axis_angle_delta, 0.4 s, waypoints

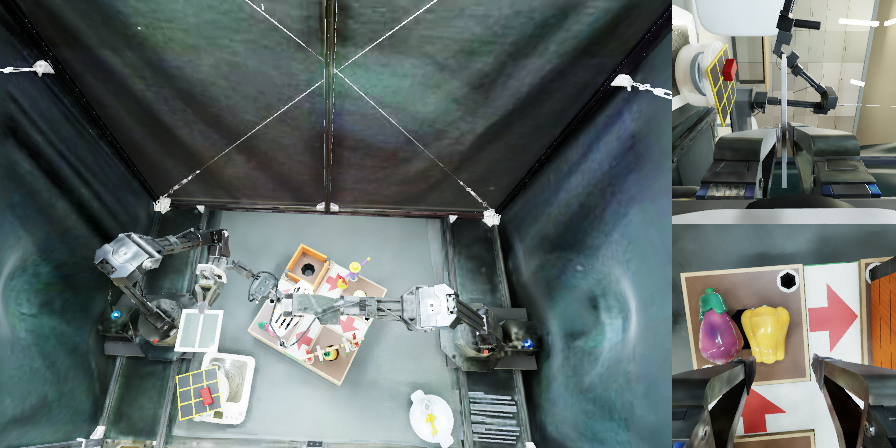R 27 90 147, 15 20 -97, 86 -51 2, 42. L 8 317 202, -100 0 1, 1 0 100, 4. Camera -220 -21 1244, 43 -1 -90, 3 -100 3

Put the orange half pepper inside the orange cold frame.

right position: -0.5 0.5 -1.2; rotation: 0.54 0.32 0.78 1.9; gripper: 4.3
left position: 0.0 0.0 0.0; rotation: 0.95 0.26 0.18 0.1; gripper: 0.0
